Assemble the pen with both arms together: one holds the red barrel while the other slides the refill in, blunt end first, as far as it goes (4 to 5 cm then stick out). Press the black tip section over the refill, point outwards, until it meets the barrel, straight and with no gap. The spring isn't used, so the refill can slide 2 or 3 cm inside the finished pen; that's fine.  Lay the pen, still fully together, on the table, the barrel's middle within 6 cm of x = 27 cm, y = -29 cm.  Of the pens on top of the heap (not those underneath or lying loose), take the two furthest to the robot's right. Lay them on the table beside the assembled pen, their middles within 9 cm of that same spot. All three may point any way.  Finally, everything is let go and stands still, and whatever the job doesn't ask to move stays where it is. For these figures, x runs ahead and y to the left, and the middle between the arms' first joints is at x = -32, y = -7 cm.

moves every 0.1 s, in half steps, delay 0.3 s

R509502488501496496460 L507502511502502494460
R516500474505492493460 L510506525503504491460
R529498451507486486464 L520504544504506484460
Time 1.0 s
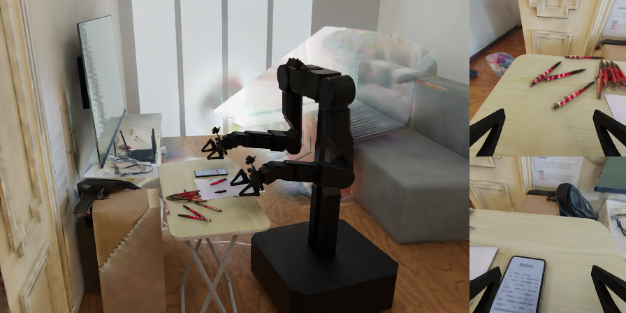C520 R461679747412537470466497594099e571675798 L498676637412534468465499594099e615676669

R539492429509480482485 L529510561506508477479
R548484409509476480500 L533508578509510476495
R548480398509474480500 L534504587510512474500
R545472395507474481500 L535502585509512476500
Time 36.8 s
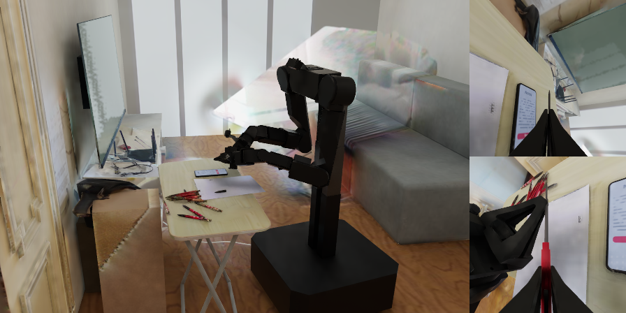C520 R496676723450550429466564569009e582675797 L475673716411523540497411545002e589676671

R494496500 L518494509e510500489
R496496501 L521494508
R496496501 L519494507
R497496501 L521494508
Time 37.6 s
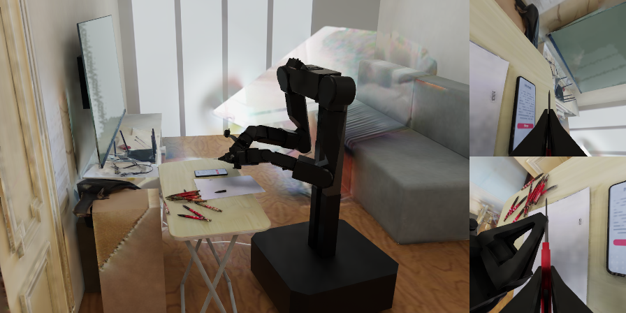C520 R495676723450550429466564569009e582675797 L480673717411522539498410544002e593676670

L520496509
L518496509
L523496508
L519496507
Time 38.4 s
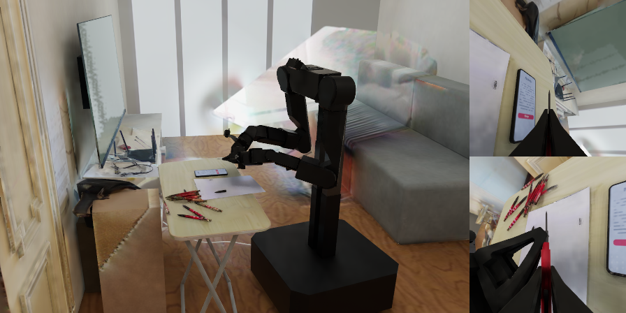C520 R495676723450550429466564569009e582675797 L484674719411521539498410544002e596676669

L507494505
L507494505
L507496505
L505498504
L505498504
L505498504501500498520
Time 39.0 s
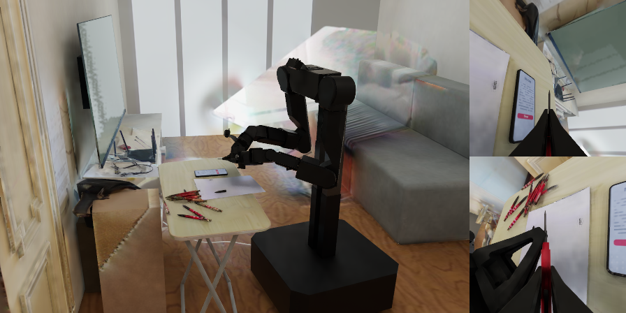C520 R495676723450550429466564569009e582675797 L484674719410521539498410544002e596676669

L505498504501500498520
L503496503500500500515
L499496502
L497496501
L498496499
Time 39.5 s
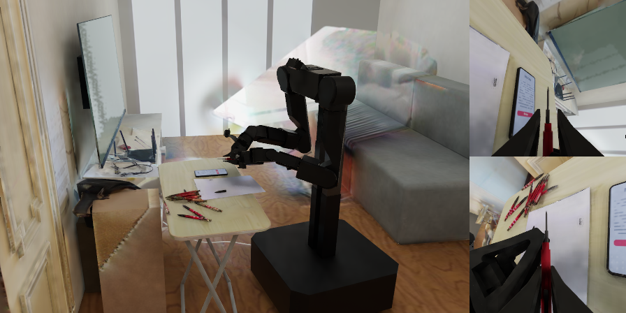C520 R495676723450550429466564569009e582675797 L485674719411522539497410544019e597677669

L498496499
L510490491
L522486480
L531484462497500501524
L533488450496500499524
L517492442479496492514
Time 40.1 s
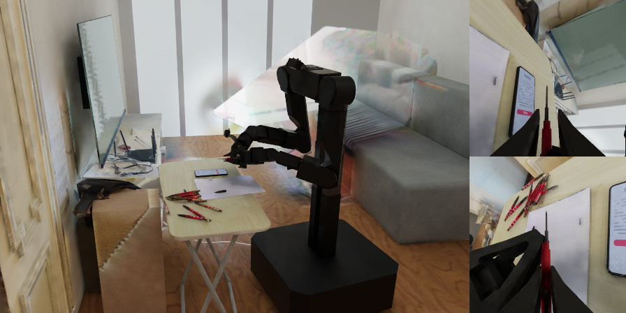C520 R495676723450550429466564569009e582675797 L486673719411522540497410544020e598676668

L506498447464496483500
L494492453456500482500
L481480453454504485500
L479488448452502485500
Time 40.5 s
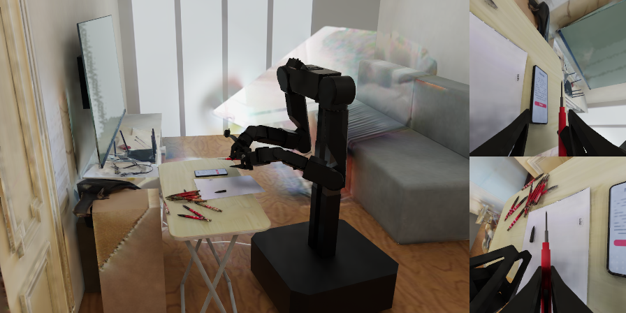C520 R495676723450550429466564569009e582675797 L493676710413535536489416553043e601675662

L481500446449502482500
L482502455452504480500
L481504453450502480500e403446450
L482512455452502478500e407444462
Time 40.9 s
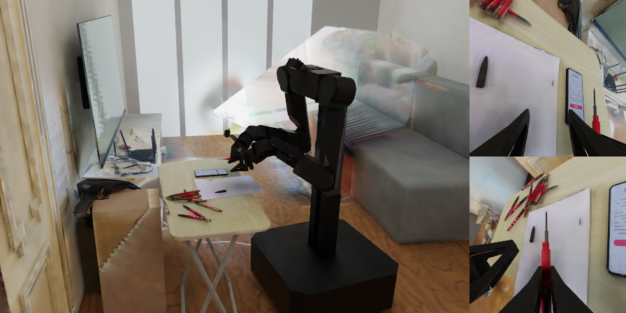C520 R495676723450550429466564569009e582675797 L492677700422559520476442578043e587670651

L484518462457500478500
L482512462457500482500
L482510468461502484500
L482512462471498492500e467472490
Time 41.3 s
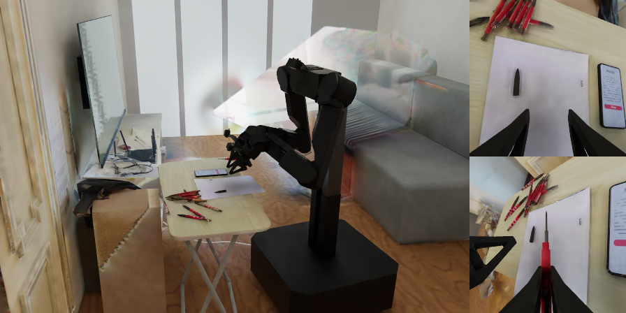C520 R495676723450550429466564569009e582675797 L491679692433574501471473592043e569660642

L480518456482498496500e501496492
L485530460493494495500
L489538471497496497500
L490532481
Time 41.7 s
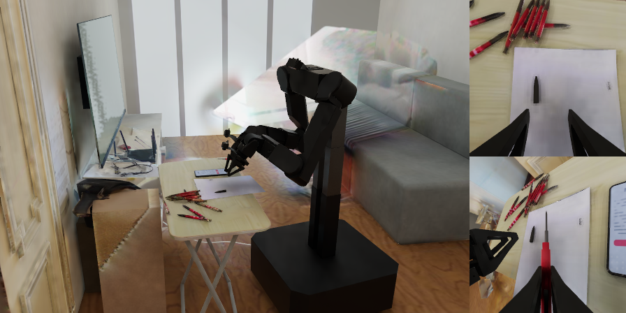C520 R495676723450550429466564569009e582675797 L489680687439578485472497596043e557651638

L495526483
L494514487
L495506492
L496504492
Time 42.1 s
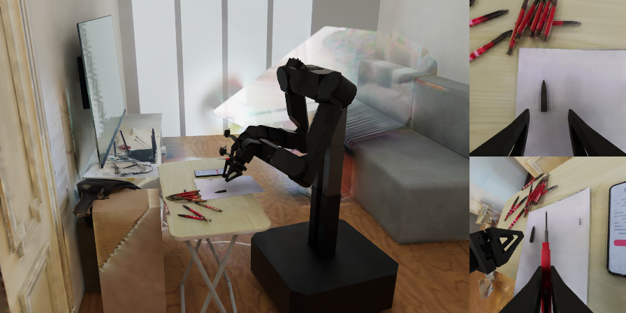C520 R495676723450550429466564569009e582675797 L487685684440578483472499596043e560654638

L496504494
L496504494
L496504494
L496504494
L496504494
L497502497
hold
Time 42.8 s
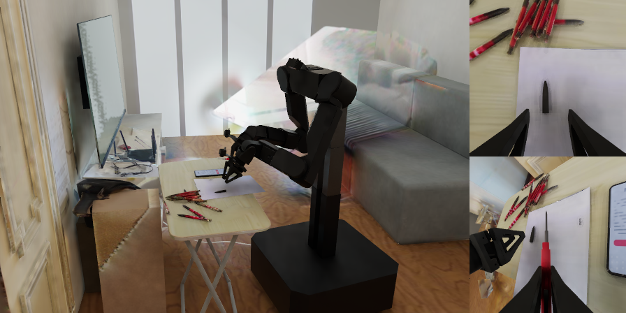C520 R495676723450550429466564569009e582675797 L487686683440578483471499596043e561654638

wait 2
L494510498501498498493
L491522495501498498493
L489532494
L492536499
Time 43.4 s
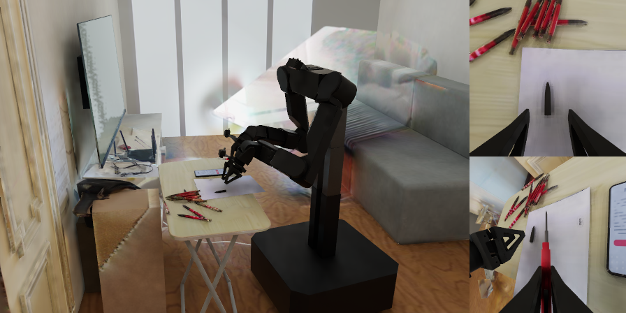C520 R495676723450550429466564569009e582675797 L486687682441578482470499595042e561654638

L491530501
L491524501
L492516504
L495512507
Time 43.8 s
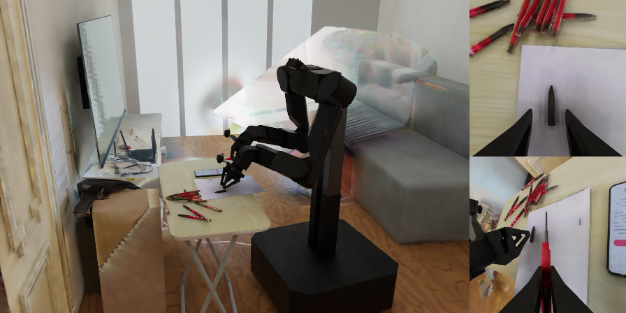C520 R495676723450550429466564569009e582675797 L485693680441579481470500595036e563656640

L497506508
L498502506
L497500508
L499500508
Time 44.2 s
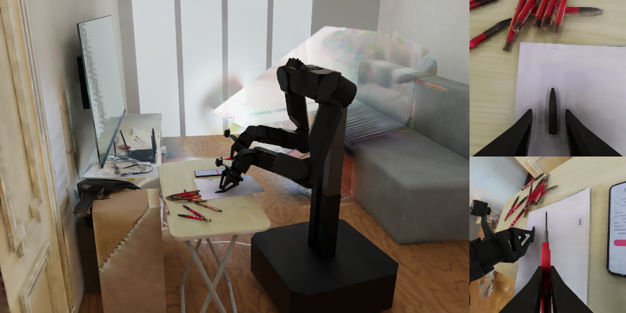C520 R495676723450550429466564569009e582675797 L484696680442579481469500595036e564657641

L499498508
L499498508
L497498508
L497498508
L497498508
L499498508
L499498508
L498498506
L498498506
L498498506
L498498506
L498498506
L499498504
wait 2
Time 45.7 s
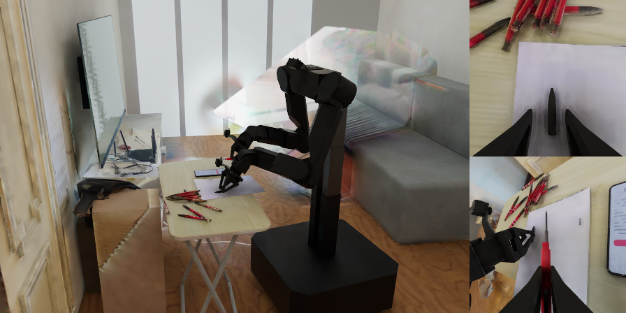C520 R495676723450550429466564569009e582675797 L483696680442579481469500595036e564658641

L499504502499500502490
L499510504499500502490
L503516503501500498495
L504514501
L501506498
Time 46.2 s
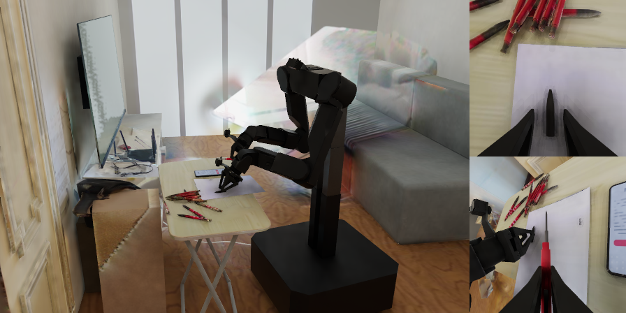C520 R495676723450550429466564569009e582675797 L483696680440578481469500595029e564658641

hold
hold
hold
L502502501500498500473
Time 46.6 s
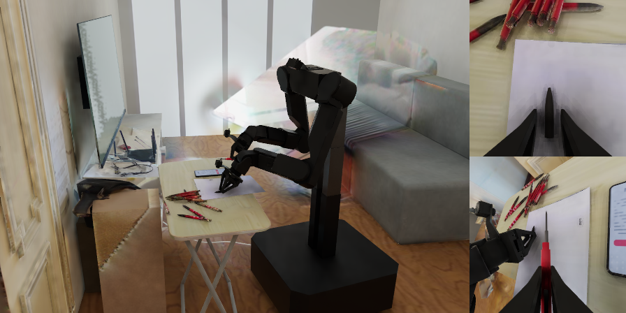C520 R495676723450550429466564569009e582675797 L483698681441579481469500595026e564658642

L502502501500500500473
L499500502500500500486
L501500498500498500492
L501500498500500500492
L501500498500500500492
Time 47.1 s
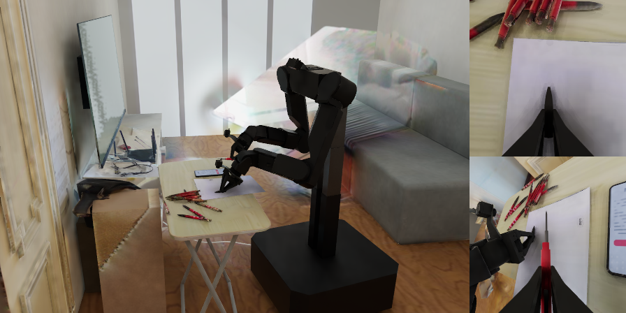C520 R495676723450550429466564569009e582675797 L483698681441579481469500595009e564659643

L501484498
L501468498
L490448503502502505492
L481434512507504511492
L463430525522504521492
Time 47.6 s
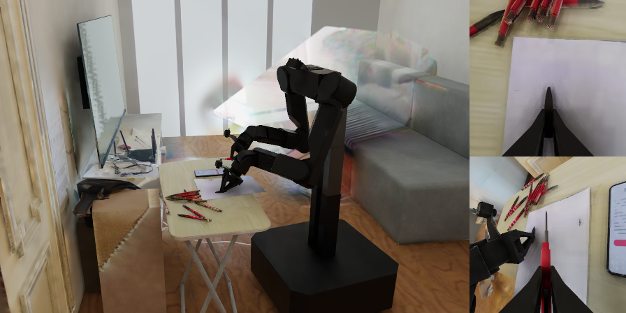C520 R495676723450550429466564569009e582675797 L484698681443580482468499595009e564658642

L457440537537504528492
L454446545547502530492
L463462561550504527492
L456456556549502529492
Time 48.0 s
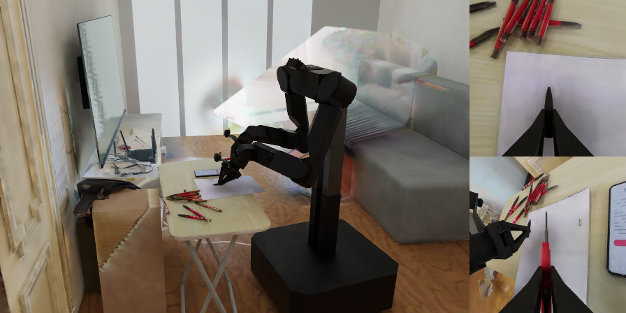C520 R495676723450550429466564569009e582675797 L479689684436577491471487595009e564658643

L454454549549502529492
L455462543546502525492
L458476538543502522492
L465482532540500519492e512520549
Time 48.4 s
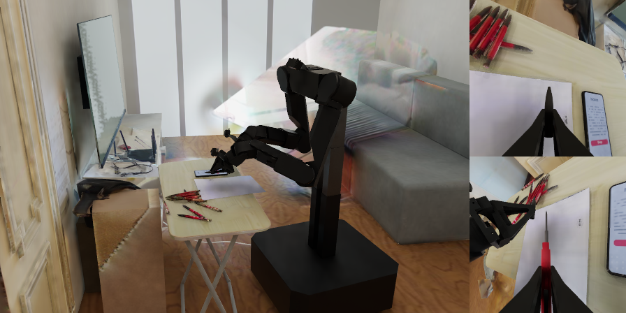C520 R495676723450550429466564569009e582675797 L470680697422559520482449584009e570665651

L471488528538500518492e511516545
L479494522535502515492
L487502512528502512492
L498502510517498506492
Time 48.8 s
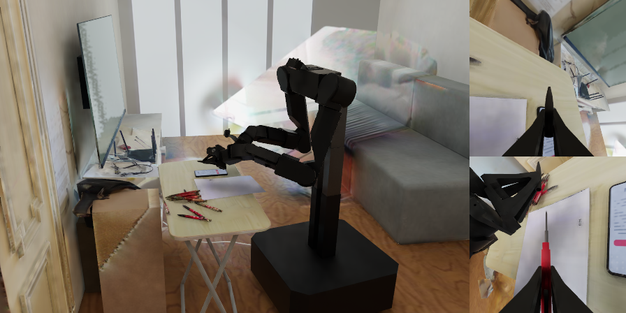C520 R495676723450550429466564569009e582675797 L462671707414534538497422563009e573669660

L508502520508498501492
L521496518
L530496506e523504485
L530494498e522502476
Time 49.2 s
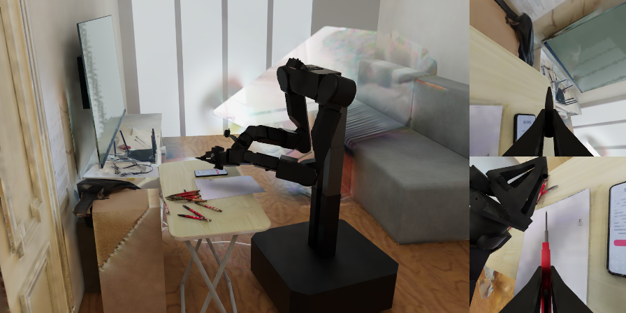C520 R495676723450550429466564569009e582675797 L460670711412519544504412548009e575671665

L525494494495504502492
L515496493
L507494498
L504494499
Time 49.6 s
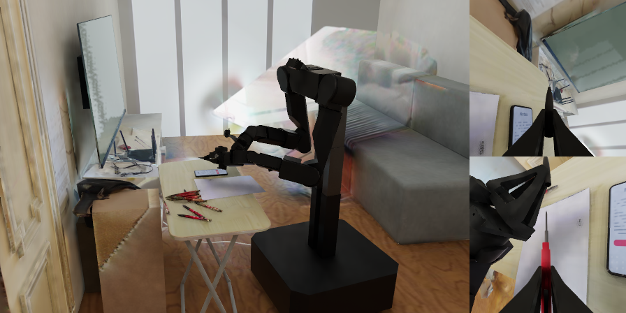C520 R495676723450550429466564569009e582675797 L464671712412518544504411545009e578672665

L504494499
L504494499
L504494499
L503496497
L502500494
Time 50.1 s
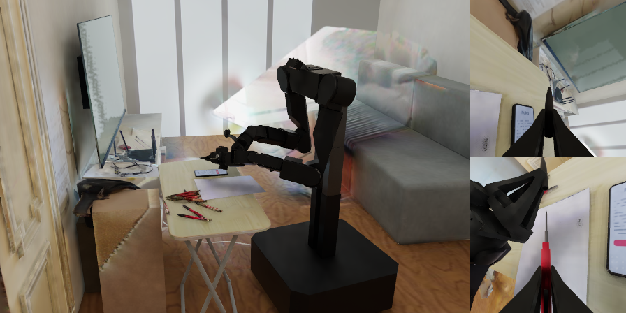C520 R495676723450550429466564569009e582675797 L465671712412518544504411546009e579672664

L501500498
hold
hold
hold
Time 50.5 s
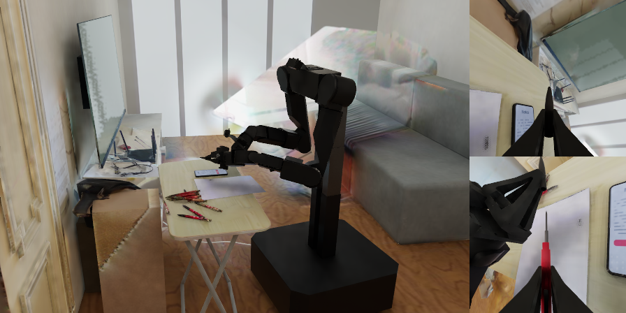C520 R495676723450550429466564569009e582675797 L465670712412518544505412547009e579672664

L507500505
L512502507
L516506508
L517508506
L517508506
L515506505
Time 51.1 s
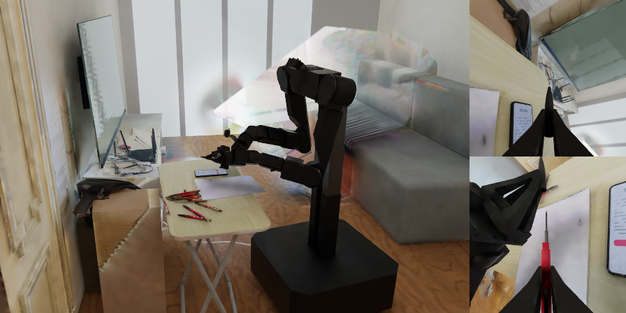C520 R495676723450550429466564569009e582675797 L466670713412518545506411546009e580673664

L512506502
L510506502
L512506502
L511508504e508500490
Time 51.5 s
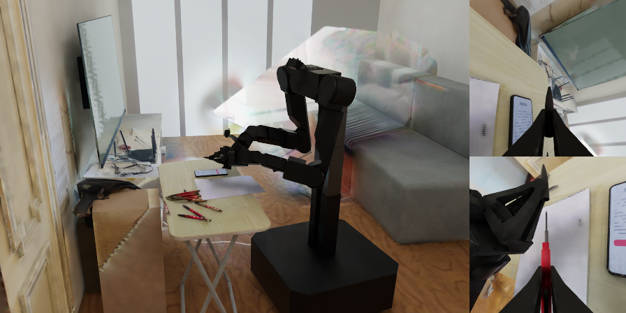C520 R495676723450550429466564569009e582675797 L469671714412518545505411545009e582673664

L508506501e503498491
L503502499
L499498497
L498496499
